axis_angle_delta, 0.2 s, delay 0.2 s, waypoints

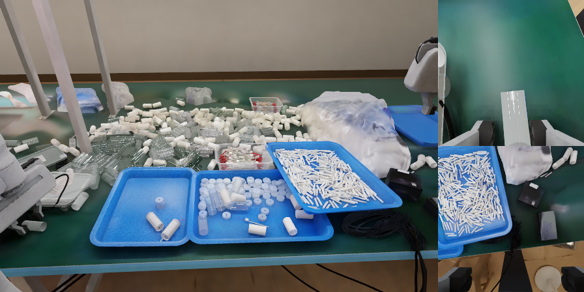R 324 -391 302, -3 0 -100, 0 -100 0, 78. L 231 501 19, -4 -18 -98, -99 11 2, 31. Camera -168 14 498, 85 7 -52, 8 -100 0

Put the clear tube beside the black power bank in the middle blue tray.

left rotation: -0.34 -0.40 0.85 0.6; gripper: 2.0
